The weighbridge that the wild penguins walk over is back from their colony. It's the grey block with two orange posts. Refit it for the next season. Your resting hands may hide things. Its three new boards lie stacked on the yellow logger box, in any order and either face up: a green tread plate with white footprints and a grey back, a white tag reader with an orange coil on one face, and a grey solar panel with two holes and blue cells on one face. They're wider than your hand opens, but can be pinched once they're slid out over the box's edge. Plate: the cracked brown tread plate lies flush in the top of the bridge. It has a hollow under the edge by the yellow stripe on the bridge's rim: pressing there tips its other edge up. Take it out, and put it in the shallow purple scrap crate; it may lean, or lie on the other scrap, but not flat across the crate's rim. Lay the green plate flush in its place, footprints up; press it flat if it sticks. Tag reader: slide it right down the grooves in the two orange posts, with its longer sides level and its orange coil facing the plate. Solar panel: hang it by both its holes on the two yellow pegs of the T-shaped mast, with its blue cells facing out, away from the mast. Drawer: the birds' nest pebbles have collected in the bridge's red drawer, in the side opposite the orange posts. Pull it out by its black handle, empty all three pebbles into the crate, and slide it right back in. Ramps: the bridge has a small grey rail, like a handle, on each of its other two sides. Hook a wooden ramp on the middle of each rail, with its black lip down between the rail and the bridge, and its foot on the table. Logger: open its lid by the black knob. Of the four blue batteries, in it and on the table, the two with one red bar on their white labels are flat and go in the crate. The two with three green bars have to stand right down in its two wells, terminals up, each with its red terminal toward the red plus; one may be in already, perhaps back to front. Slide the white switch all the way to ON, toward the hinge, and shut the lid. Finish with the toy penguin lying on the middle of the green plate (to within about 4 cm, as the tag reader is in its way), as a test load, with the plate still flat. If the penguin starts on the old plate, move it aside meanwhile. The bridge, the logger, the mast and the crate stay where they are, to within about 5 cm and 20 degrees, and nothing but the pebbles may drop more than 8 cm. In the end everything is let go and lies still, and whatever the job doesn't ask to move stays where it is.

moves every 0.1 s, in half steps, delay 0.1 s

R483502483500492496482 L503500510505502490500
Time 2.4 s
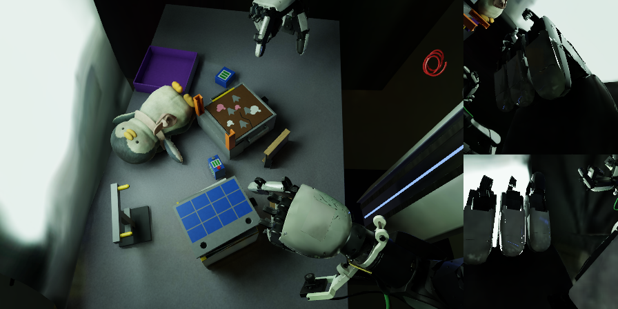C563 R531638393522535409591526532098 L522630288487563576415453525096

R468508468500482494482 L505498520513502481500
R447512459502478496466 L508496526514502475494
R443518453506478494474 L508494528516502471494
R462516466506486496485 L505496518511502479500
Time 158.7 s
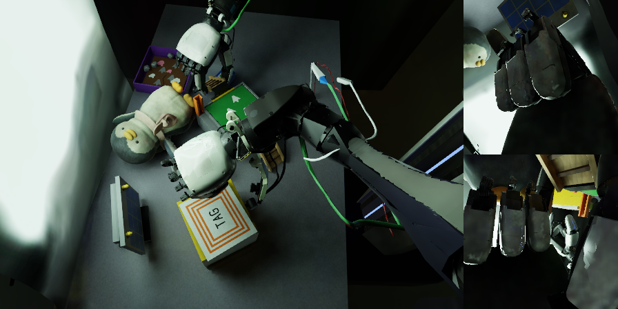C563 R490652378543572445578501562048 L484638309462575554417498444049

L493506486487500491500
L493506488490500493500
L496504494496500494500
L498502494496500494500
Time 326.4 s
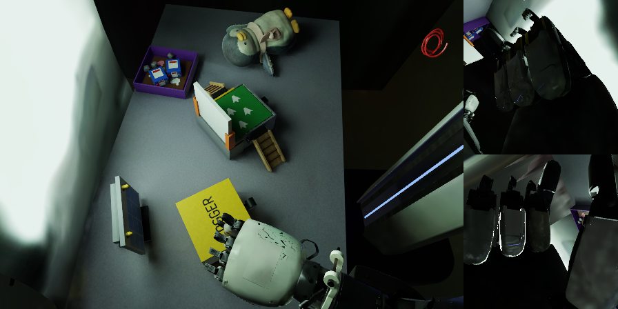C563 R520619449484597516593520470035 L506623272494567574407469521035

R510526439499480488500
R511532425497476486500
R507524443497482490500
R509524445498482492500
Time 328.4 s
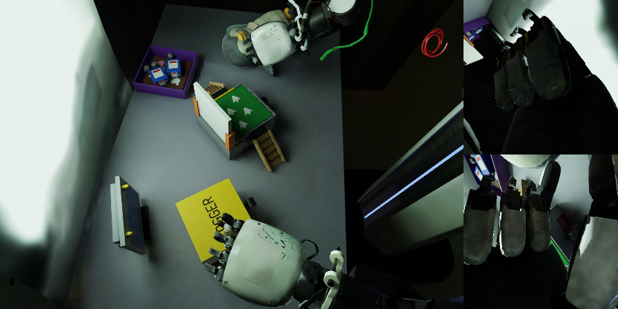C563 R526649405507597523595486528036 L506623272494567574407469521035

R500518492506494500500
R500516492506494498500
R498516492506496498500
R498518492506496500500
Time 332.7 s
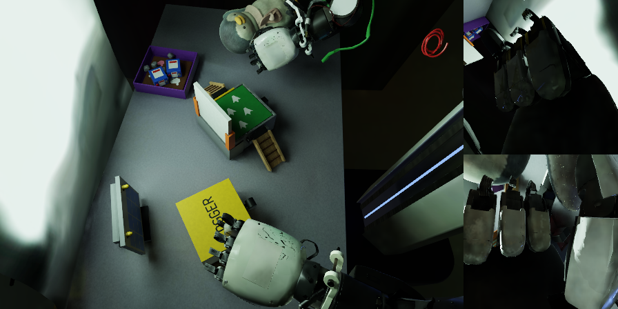C563 R526649405505594534589480541016 L506623272494567574407469521035

R494476494508464500490
R494474494508464500490
R494474496508462500490
R494476494508464500490
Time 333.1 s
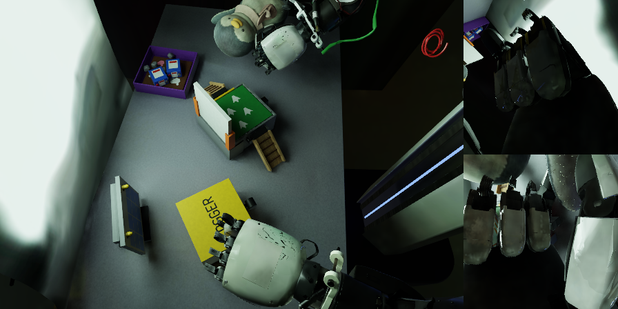C563 R525645403496592540576477561016 L506623272494567574407469521035

R492474495510464501490
R494474492508464502490
R493474490508464503490
R492476493508464503490
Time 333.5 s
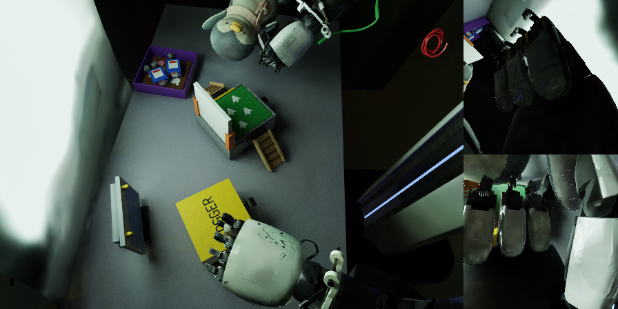C563 R524640401484589543557473577016 L506623272494567574407469521035

R491476491508464503490
R491476491508462503490
R491476491506464504490
R490476493506464504490
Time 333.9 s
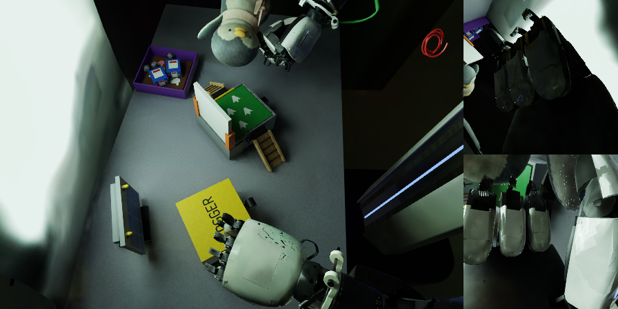C563 R523635398470586542535469588016 L506623272494567574407469521035

R491478489504464504490
R491482487504464504490
R495486484500464500490
R495488482498462498490
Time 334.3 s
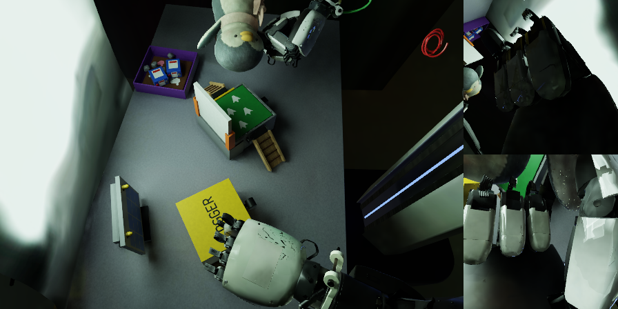C563 R521631394457583535512467593016 L506623272494567574407469521035

R497490482498462498490
R497490482498464498490
R499494478496464494490
R498494474494462494490
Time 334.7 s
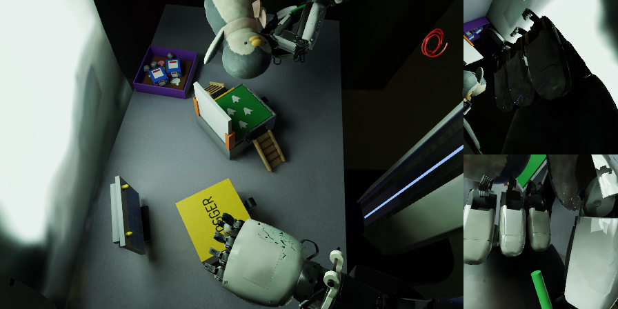C563 R521629391450584523487467594016 L506623272494567574407469521035

R500498470492460493490
R504500468491462491490
R504502468493462486490
R504504466493462486490
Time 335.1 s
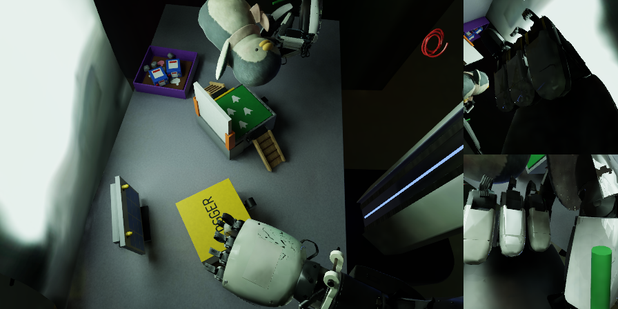C563 R521629387450586507462471588016 L506623272494567574407469521035

R504504464493462484490
R506506464493462484490
R506506464495462484490
R506506464495464484490
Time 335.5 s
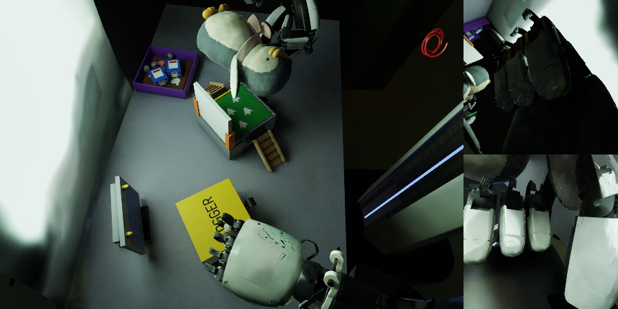C563 R522630383457590494442477578016 L506623272494567574407469521035

R494524460495476488490
R479542459496486492490
R480552465498494494490
R488550473498496494490
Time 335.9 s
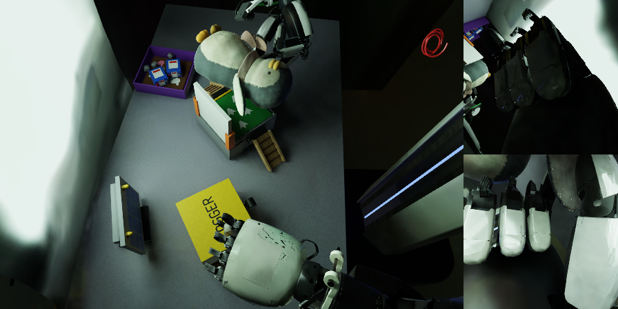C563 R519635378464592487428481567016 L506623272494567574407469521035

R495534478
R495526482
R497524486
R497524488
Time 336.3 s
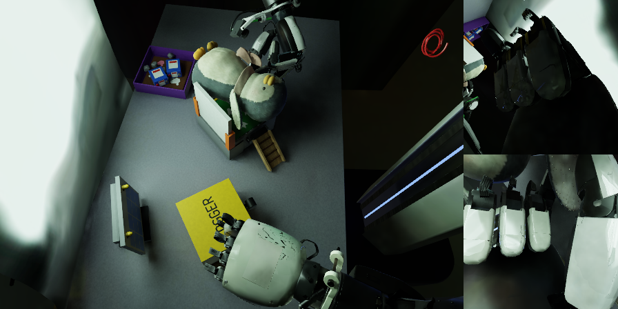C563 R518643375465593487427482566016 L506623272494567574407469521035

R499518488
R499514488
R501512490
R503516490
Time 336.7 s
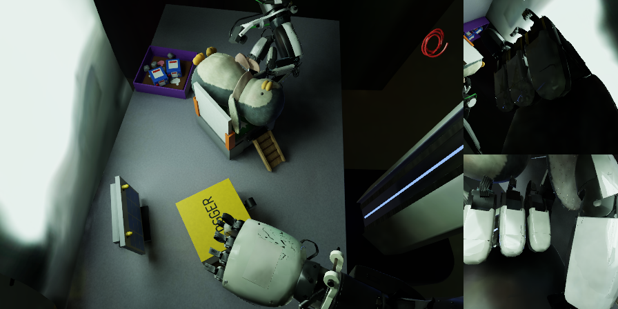C563 R517646375465593486427482565016 L506623272494567574407469521035

R503516490
R503512492498500496490
R502510492498500498490
R503508492500500498490
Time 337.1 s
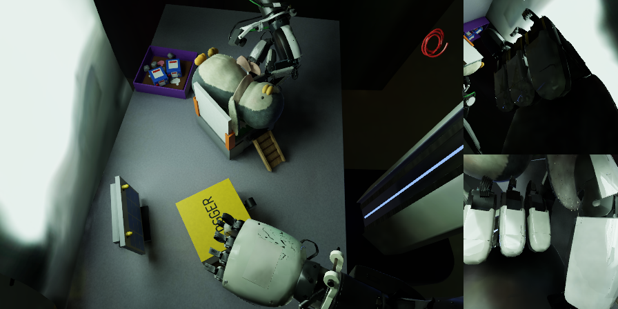C563 R517648375465592485427483566014 L506623272494567574407469521035

R503506492
R503504492
R502504494
R502506494
R502504494
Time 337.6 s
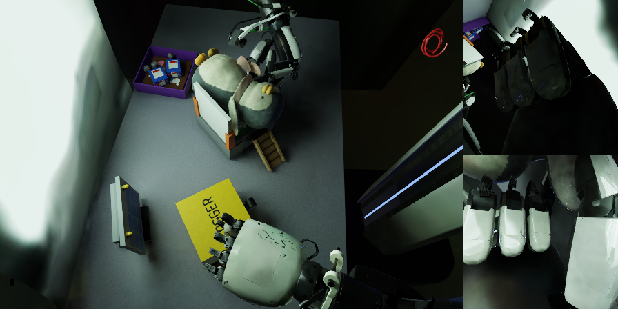C563 R517648375465593485427483566014 L506623272494567574407469521035

R502502494
R502502496
R502502496
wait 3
R502500498498500498530
R502500498498500500530
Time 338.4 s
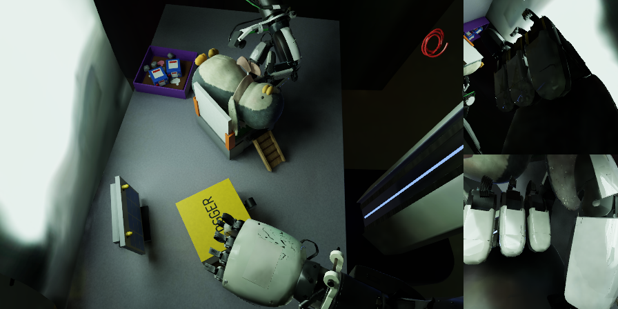C563 R517649374466593486427483566015 L506623272494567574407469521035

R502500500500500500522
R500494504500502500514
R498496506500500500509
R500498506500500500507
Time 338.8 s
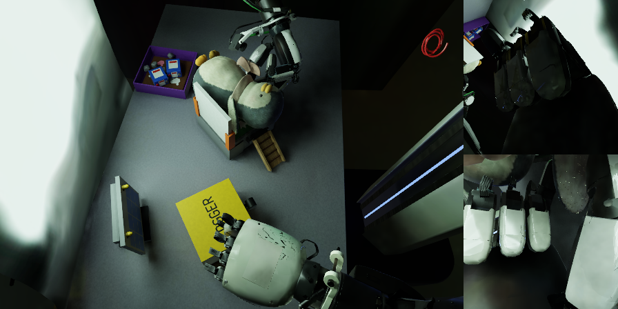C563 R517649373466593485427483566032 L506623272494567574407469521035

R500498504500500500505
R498498504500502500505
R498498504500502500505
R511480511
R523464519
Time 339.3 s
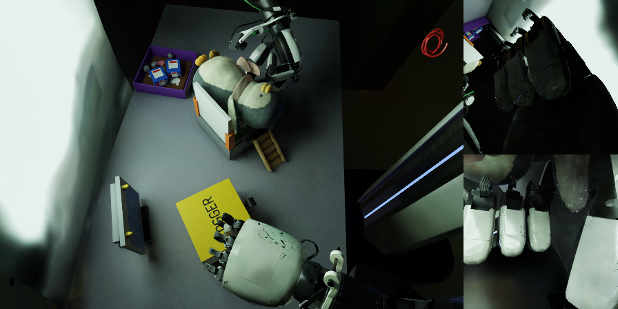C563 R517649373466593485427484566034 L506623272494567574407469521035

R534450526
R536446530
R536446530
R534446530
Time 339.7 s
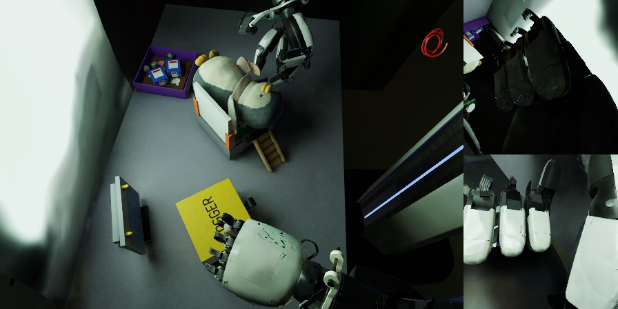C563 R524640377466593485427484566034 L506623272494567574407469521035

R534448530
R534450528
R521470519
R507490510
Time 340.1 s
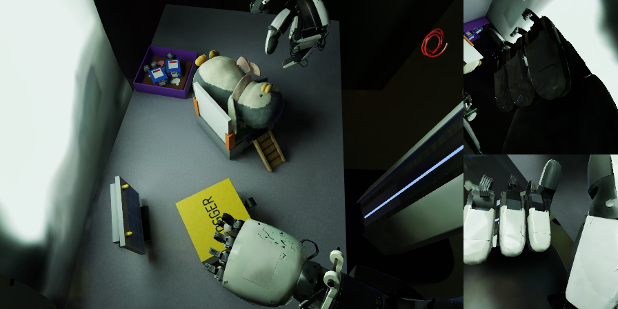C563 R530631382466593485427484566034 L506623272494567574407469521035

hold
hold
hold
hold
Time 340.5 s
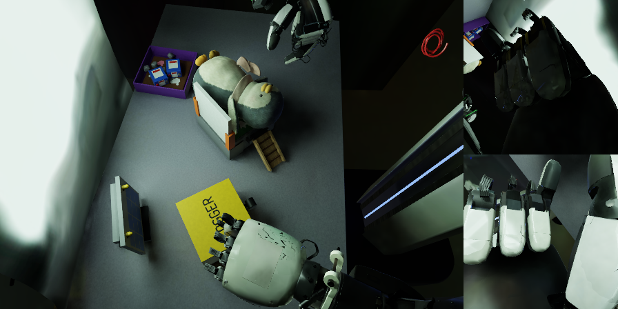C563 R530630383466593485427484567034 L506623272494567574407469521035

hold
hold
hold
hold
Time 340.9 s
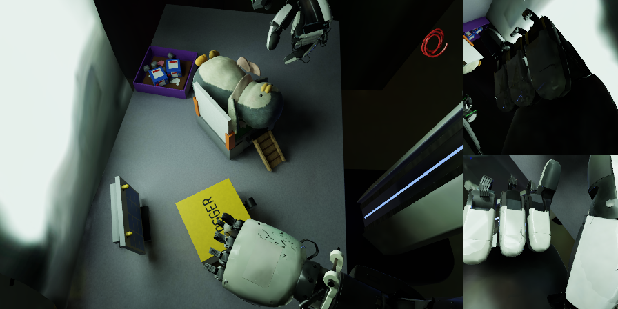C563 R530630383466593485427484567034 L506623272494567574407469521035

hold
hold
hold
hold
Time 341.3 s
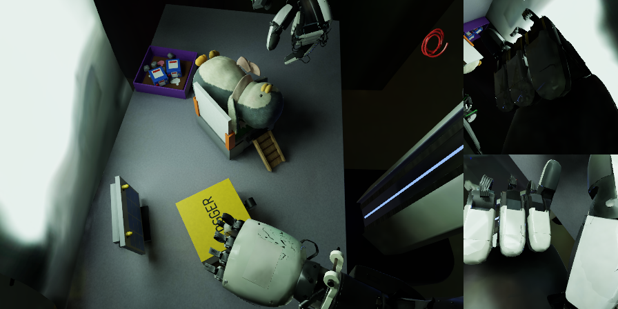C563 R530630383466593485427484567034 L506623272494567574407469521035

hold
hold
hold
hold
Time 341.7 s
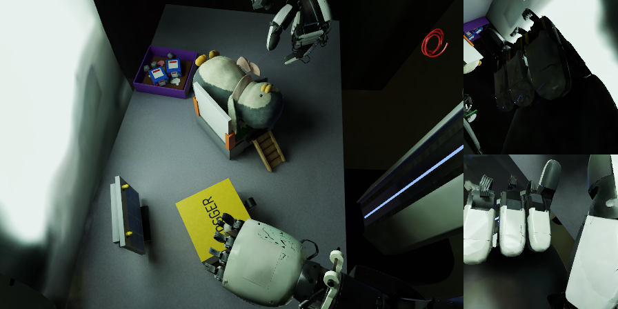C563 R530630383466593485427484567034 L506623272494567574407469521035

done
